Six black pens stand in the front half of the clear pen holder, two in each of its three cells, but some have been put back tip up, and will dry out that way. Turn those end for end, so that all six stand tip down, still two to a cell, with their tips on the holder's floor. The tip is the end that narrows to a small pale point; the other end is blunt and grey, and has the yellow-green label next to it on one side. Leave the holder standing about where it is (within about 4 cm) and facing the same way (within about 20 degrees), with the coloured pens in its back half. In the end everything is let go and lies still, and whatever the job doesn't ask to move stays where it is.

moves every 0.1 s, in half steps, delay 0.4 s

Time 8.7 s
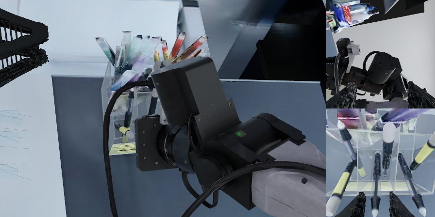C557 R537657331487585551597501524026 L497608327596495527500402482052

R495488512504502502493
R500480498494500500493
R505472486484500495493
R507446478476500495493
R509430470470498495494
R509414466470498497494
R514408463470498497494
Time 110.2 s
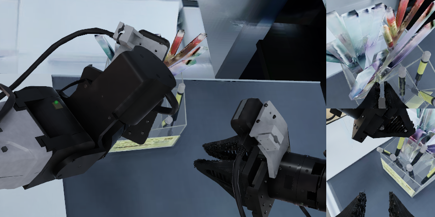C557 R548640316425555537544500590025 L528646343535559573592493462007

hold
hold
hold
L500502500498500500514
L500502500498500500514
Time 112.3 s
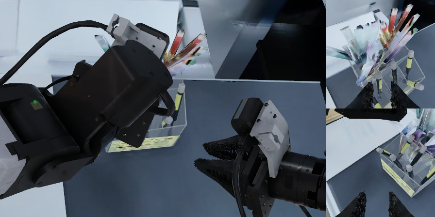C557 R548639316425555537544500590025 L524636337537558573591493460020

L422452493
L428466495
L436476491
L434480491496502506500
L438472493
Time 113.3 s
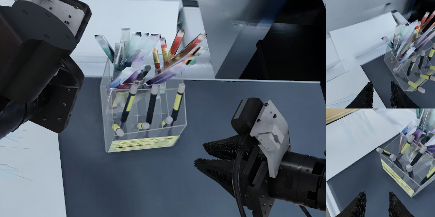C557 R548639316425555537544500590025 L502626333534558574593492463020

L466480491
L466480491
L468482489
L474484489
L481486487
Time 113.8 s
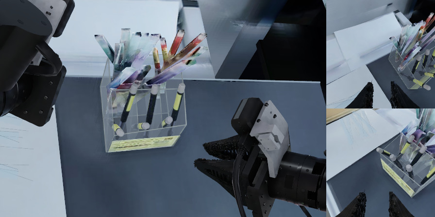C557 R548639316425555537544500590025 L497624334535559573592493462020

L485486487
L482486489
L482486489
L482486489
L482486489
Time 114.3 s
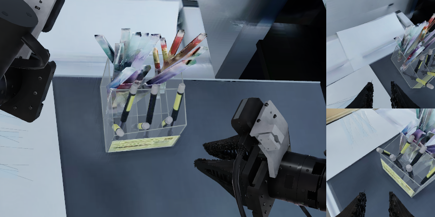C557 R548639316425555537544500590025 L495623334535559573592493462020

L482486489
L482486489
L482486489
L486486491
L490492494
L496500496
L498504498
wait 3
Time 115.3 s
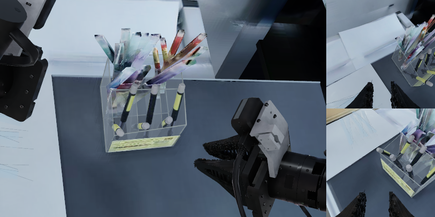C557 R548639316425555537544500590025 L493621333535559573592493462020

hold
hold
hold
hold
hold
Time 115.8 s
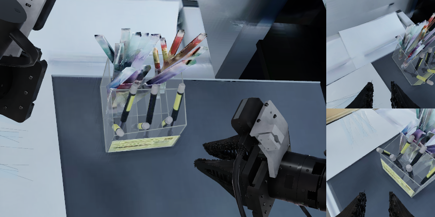C557 R548639316425555537544500590025 L493621332535559573592493462020

hold
hold
hold
hold
hold
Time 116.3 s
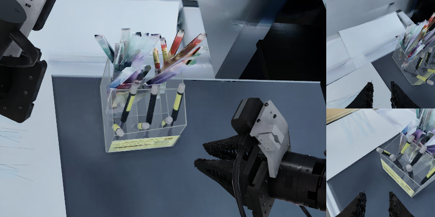C557 R548639316425555537544500590025 L493621332535559573592493462020

done
